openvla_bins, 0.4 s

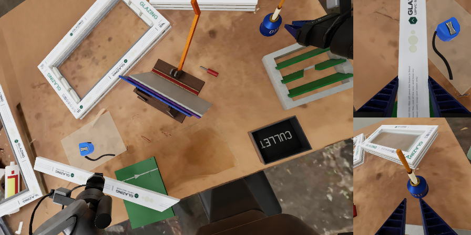R 353 -288 542, -35 -61 71, 91 -40 10, 26. L -303 250 673, -35 -4 94, 20 -98 4, 53. Camera 692, -22 -8 -97

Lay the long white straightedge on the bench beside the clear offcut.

135 146 122 113 114 164 61 92 117 136 137 131 169 31
